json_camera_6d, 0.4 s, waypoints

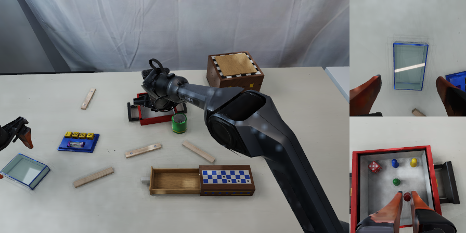R -44 -35 785, 0 21 98, 100 -7 2, 8. L -427 111 612, 3 68 74, 38 -69 62, 89. Camera 592, -3 -68 -73
{"right": {"position": [-0.044, -0.035, 0.785], "rotation": [-0.070, -0.974, 0.214, 0.998, -0.068, 0.017], "gripper": 0.008}, "left": {"position": [-0.427, 0.111, 0.612], "rotation": [-0.923, -0.263, 0.282, 0.385, -0.687, 0.616], "gripper": 0.089}}

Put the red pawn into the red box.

{"right": {"position": [-0.042, -0.026, 0.793], "rotation": [-0.073, -0.973, 0.218, 0.997, -0.072, 0.014], "gripper": 0.000}, "left": {"position": [-0.427, 0.111, 0.612], "rotation": [-0.922, -0.264, 0.282, 0.385, -0.687, 0.616], "gripper": 0.090}}
